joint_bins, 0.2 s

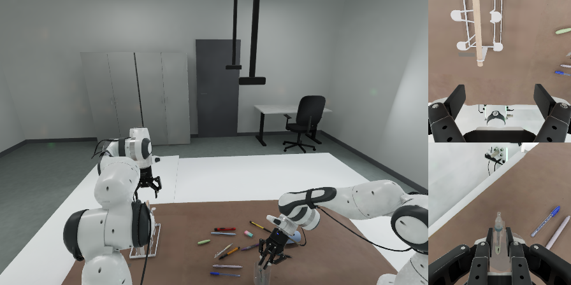R joints 48 -12 -24 -144 48 118 -130, 287 -87 126, -43 60 -67, 79 61 4, 22. L joints -4 -2 3 -93 -2 84 0, 513 436 337, -15 -3 -99, 5 -100 3, 88. Camera -411 180 976, 93 -7 -36, -7 -100 0

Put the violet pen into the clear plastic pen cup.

128 128 128 128 128 128 128 63 128 128 128 128 128 128 128 254
